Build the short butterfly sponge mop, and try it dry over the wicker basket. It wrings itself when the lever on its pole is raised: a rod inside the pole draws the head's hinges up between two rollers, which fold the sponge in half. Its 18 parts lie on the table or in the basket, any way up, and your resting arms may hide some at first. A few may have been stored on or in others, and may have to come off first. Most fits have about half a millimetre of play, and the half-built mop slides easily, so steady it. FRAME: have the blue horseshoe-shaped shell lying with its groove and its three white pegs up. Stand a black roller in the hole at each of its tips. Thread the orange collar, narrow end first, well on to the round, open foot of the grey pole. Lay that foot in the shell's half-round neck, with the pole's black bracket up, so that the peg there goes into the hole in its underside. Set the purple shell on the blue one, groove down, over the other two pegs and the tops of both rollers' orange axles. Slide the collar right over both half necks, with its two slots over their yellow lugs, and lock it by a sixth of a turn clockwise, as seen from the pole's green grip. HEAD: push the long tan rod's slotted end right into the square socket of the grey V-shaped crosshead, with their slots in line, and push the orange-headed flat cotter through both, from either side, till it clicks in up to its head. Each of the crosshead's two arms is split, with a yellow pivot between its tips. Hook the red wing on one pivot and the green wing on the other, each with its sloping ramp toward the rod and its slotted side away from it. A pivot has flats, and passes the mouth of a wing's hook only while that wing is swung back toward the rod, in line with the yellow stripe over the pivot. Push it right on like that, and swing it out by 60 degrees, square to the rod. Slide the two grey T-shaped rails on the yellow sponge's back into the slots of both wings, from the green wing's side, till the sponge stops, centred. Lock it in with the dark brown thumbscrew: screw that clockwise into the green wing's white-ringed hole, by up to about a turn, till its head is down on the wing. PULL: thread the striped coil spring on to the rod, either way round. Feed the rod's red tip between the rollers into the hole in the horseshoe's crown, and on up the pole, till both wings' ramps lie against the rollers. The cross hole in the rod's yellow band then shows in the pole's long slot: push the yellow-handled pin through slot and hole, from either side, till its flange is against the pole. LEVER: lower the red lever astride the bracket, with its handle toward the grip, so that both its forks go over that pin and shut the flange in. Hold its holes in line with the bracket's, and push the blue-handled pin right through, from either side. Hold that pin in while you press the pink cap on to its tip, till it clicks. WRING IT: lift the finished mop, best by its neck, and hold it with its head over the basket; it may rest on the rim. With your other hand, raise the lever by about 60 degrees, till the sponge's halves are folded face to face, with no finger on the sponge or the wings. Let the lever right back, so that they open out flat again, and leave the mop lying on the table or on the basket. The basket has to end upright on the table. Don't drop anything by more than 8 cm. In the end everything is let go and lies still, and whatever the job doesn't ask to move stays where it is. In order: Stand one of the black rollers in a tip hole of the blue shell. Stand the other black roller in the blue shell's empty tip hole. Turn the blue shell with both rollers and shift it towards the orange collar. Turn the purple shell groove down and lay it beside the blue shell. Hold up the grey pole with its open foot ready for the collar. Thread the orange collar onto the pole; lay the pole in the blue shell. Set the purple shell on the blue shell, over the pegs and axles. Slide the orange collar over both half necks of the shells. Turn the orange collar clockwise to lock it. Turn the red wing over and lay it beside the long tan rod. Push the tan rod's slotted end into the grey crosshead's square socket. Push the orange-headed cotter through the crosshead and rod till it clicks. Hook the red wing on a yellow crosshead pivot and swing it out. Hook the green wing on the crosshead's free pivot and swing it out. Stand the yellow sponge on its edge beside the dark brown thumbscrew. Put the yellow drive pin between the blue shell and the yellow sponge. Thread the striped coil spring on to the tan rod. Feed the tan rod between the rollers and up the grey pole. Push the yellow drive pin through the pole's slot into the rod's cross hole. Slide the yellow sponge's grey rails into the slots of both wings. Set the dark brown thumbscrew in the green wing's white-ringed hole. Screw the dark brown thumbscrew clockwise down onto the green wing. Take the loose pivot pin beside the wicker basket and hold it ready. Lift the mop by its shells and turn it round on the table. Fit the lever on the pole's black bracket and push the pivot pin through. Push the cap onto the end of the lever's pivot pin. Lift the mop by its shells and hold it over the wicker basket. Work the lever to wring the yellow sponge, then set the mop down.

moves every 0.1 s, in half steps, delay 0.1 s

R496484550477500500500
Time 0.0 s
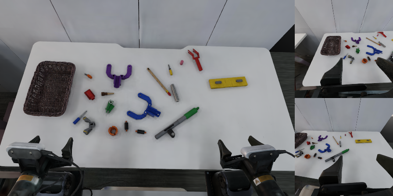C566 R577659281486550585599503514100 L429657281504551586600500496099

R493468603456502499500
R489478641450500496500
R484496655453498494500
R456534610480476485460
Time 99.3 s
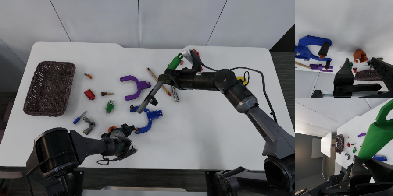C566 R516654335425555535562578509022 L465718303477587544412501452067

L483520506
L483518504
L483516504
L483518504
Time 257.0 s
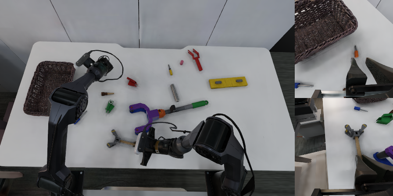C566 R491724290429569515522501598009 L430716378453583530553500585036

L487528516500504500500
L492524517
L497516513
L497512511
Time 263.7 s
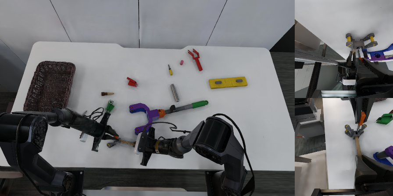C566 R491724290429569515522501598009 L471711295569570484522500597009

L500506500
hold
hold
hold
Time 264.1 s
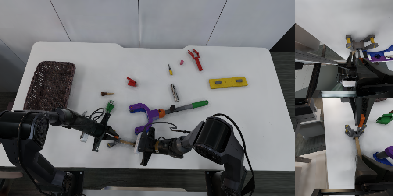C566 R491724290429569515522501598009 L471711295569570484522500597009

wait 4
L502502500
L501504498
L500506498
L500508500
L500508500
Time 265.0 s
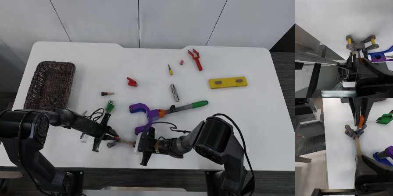C566 R491724290429569515522501598009 L471712295569570484522500597009

L500508500
L500504500
hold
hold
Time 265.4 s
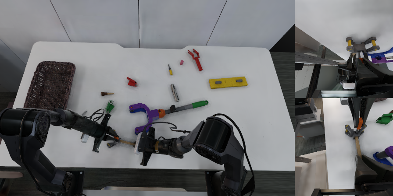C566 R491724290429569515522501598009 L471713295569570484522500597009

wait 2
R498500500
R496500501
R494500501
R496500501 L502502501
L502504501
L502504501
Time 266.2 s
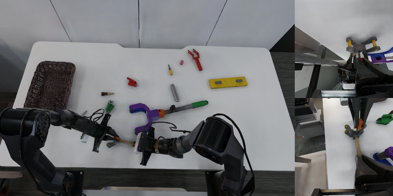C566 R491724290429569515522501597009 L471714295569570484522500598009

L502504500
L502504500
L502504500
R500500498 L502504500
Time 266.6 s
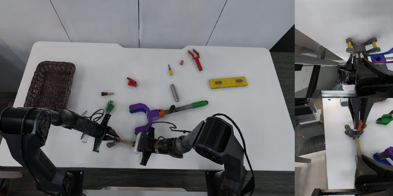C566 R491724291429569515522501597009 L470714295569571485522500598009

R501500498 L502504500
L502504500
L502502500
hold
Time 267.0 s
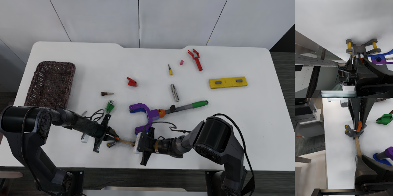C566 R491724291429569515522501598009 L470715295569571484522500598009

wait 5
L500504500500500502492
L500510500
L500514500500498502492
L500518500
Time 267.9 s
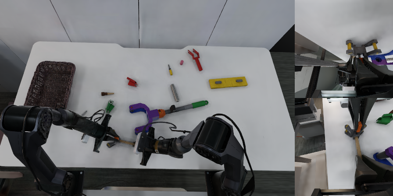C566 R491724290429569515522501597009 L471716295569571484522500598009

L498512500
L498506500
L498504500
L498504500
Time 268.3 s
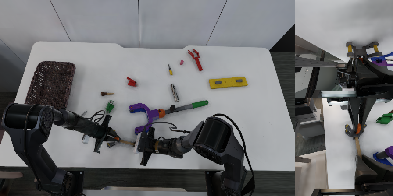C566 R491724290429569515522501597009 L471717295569571485521500598009

L498504500
L498504500
L498504500
L498504500
L498504500
L498504500
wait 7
L498504500500498502514
L498502500500498502511
L498502500500498502508
L499502502500498502508
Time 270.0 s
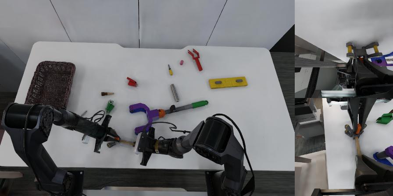C566 R491724290429569515523501597009 L471718295569571485521500598010

L499502502500500502508
L499502502500500502508
L499502502500498502508
L498502500500500502508
L498504500500500502508
L498502500500498502508
L498502500500500502508
L498504500500500502508
L499502502500500502508
L498502500500500502508
L498502500500500502508
L498504500500500502508
L498502500500500502508
L498502500500500502508
L498480500500500502508
L498456500500500502508
L498448499506518515490
R504506499 L503446495510538524490
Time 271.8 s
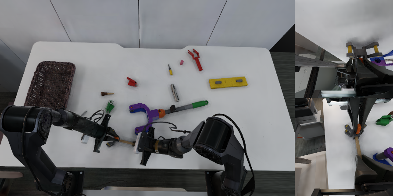C566 R490723291428568516523501597009 L470715295567573486521500598010

R508512498499500494491 L505460495517554535492
R508510498 L501476496521560542492
R506510499 L498484499527560547492
R506508499 L495490505533558549492
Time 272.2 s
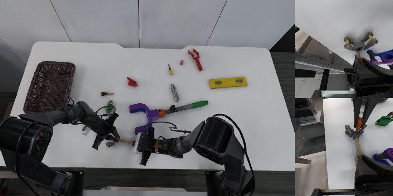C566 R490723291429568516523501597009 L472711293546585475549499587009

R504504499 L495490512541554547492
L496488517547554546492
L497486521552552540492
L500484523555552537492
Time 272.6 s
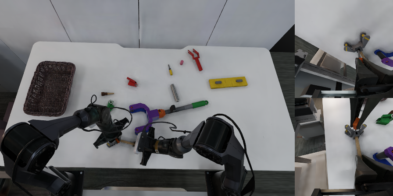C566 R491724290429569515523501597009 L472712292513597482576502565009

L502484524541532523492
L502484522525514510492
L501486518513502501492
L502486514508500500492
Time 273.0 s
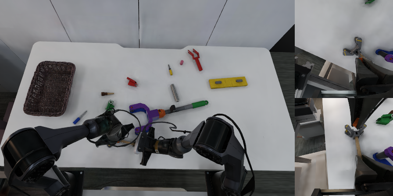C566 R491724290429569515523501597009 L471711293498600498586503550009

L501486512506500499492
L501486512506500499492
L503488512506500499492
L502492510
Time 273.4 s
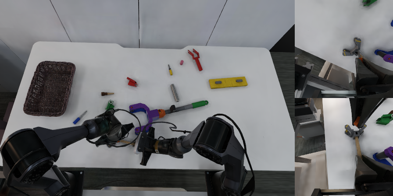C566 R491724290429569515522501597009 L471711293498600500586502550009

L501494506
L503496503
L502498500
hold
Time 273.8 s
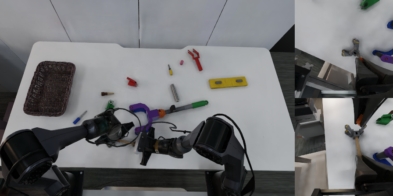C566 R491724290429569515522501597009 L472710294498600502586500551009

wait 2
L496506499
L494512500
L492516500
L489520499499502502492
L489522497
L489520497
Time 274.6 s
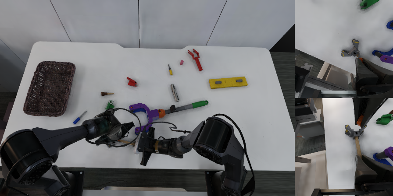C566 R491724290429569515522501597009 L472710295499600502586500550009

L488522495
L488522493495502505492
L485524491495502505492
L485522489495500505492
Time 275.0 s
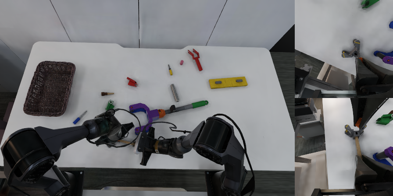C566 R491724290429569515522501597009 L471712294498600502586501550009

L485522489495500505492
L485522489495500505492
L485524489495502505492
L485524489495502505492
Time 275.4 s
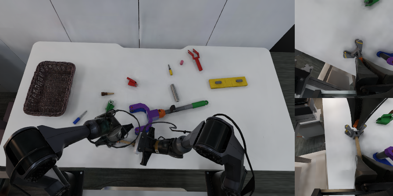C566 R491724290429569515522501597009 L470714293496600500587503550009

L487520491495500503492
L490516492
L493504498
L498494499498500500492
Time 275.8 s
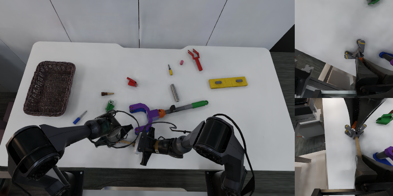C566 R491724290429569515522501597009 L470715293495600500587504550009

L500484502500500498492
L503476505501500498492
L506472507503500497492
L507474504
L504484501
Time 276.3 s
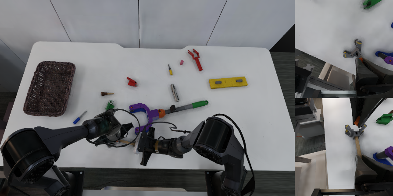C566 R491724290429569515522501597009 L470711294497600501587502550009

L500492500
hold
hold
hold
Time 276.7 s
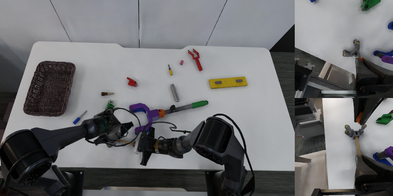C566 R491724290429569515522501597009 L471709294497600502587502550009

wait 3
L500506500
L500512500
L500518500
L500524500
L498524499
L495522495
L492522492
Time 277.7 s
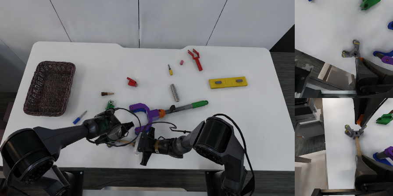C566 R491724290429569515522501597009 L471711295498600502587501550009

L489524490497500503492
L487524489495500503492
L487524489495500505492
L486524487495500505492
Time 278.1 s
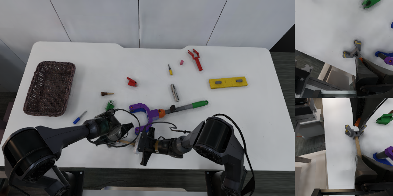C566 R491724290429569515522501597009 L471712294497600501587502550009

L486524487495500505492
L484524487493500506492
L484524487493500506492
L484524487495500505492
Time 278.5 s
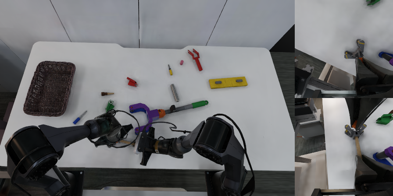C566 R491724290429569515522501597009 L469715293495600499587505550009

L484524487495500505492
L487520489495500503492
L490516492
L497502497498500500492
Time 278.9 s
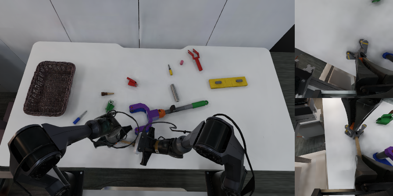C566 R491724290429569515522501597009 L468716292494600498587507550009

L502490500502500500492
L507482504503500497492
L510472508505500495492
L513470509505500495492
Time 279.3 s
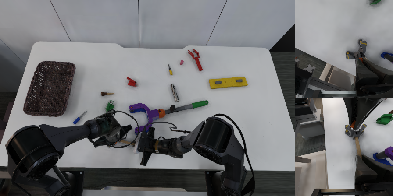C566 R491724290429569515522501597009 L469714293495600499587505550009

L513468509505500495492
L507480504
L504490501
hold
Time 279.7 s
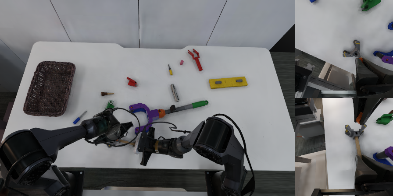C566 R491724290429569515522501597009 L470710295497600502587501550009

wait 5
L500508498
L500512498
L500518500
L500524498
L497524497
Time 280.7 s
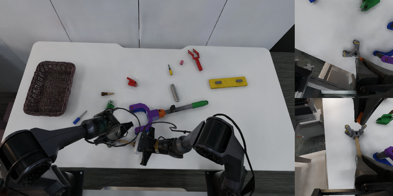C566 R491724290429569515522501597009 L471710295498600502587501550009

L495522495
L492520492497500503492
L489522488495500505492
L486524487493500506492
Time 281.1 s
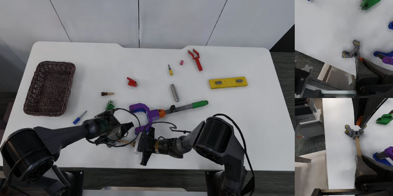C566 R491724290429569515522501597009 L471711295498600502587501550009

L484524487493500506492
L484522487495500505492
L484522487495500505492
L484522487495498505492
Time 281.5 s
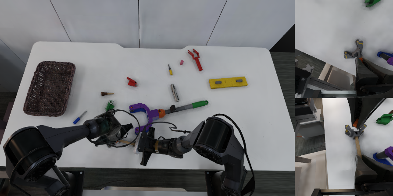C566 R491724290429569515522501597009 L470713293496600500587504550009

L484524487495500505492
L484524487495500505492
L484522487495500505492
L484522487495500505492
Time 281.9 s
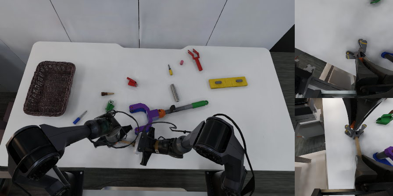C566 R491724290429569515522501597009 L468715292494600498587506549009

L484522487493500506492
L487518491495500505492
L488514493
L495504497498498500492
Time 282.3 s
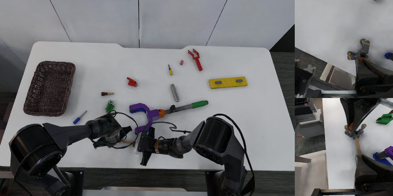C566 R491724290429569515522501597009 L468717291493600497587508549009

L499494502500500500492
L501488504501500498492
L506480507503500497492
L509476510505498495492
L509474512505498495492
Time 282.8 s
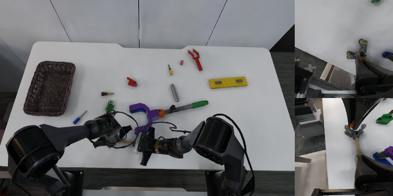C566 R491724290429569515522501597009 L468714292494600498587506549009

L511474512505500495492
L511474512
L506484507
L502492501
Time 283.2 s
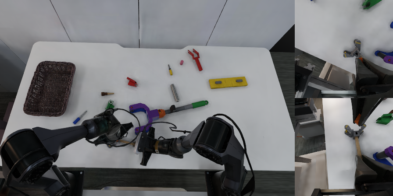C566 R491724290429569515522501597009 L471710294497600501587502550009

hold
hold
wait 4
L500496500486482487492
L500492498471464474492
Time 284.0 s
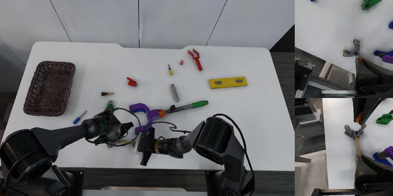C566 R491724290429569515522501597009 L471710294498600500586502550009

L500488498462452464492
L501486496459450461492
L503484495462450456492
L505486495464450456492
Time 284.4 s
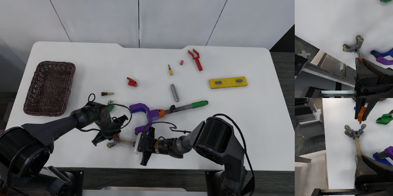C566 R491724290429569515522501597009 L471707295519597483570499571009

L502490491465448453492
L502490491467446453492
L502494491469444452492
L502496493472444454492
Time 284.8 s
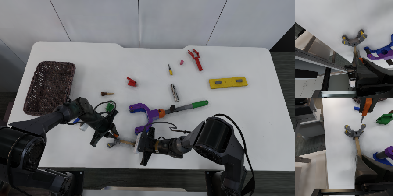C566 R491724290429569515522501597009 L471704295550584478545496589009

L502516493479458466492
L502534493486472477492
L502530491491486490492
L498520492495494497492
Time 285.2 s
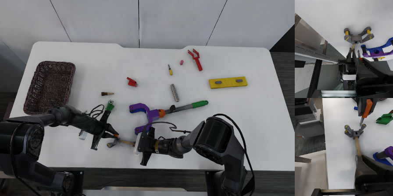C566 R491724290429569515522501597009 L471706295569571484524499597009

L497512495496496499492
L496512493494498501492
L496512491494498501492
L496510491494498501492
